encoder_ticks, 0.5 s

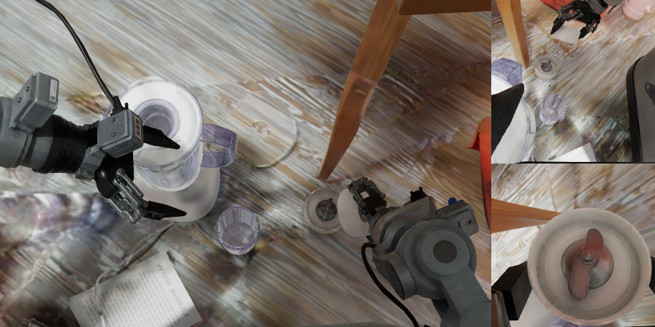R joints -87 64 18 118 106 2 61, 321 -196 168, 41 12 -91, -85 -32 -42, 85. L joints -38 -23 97 -112 -67 13 44, 324 75 408, -11 -78 -62, -96 -8 27, 101. Camera 105 5 1218, 28 -2 -96, -6 -100 0
1061,2777,2250,3394,3254,2070,2746,85,1617,1790,3153,776,1285,2195,2548,101

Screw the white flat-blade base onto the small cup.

880,2772,2347,3454,3518,1837,2450,74,2009,1745,3161,903,1061,1822,2588,101
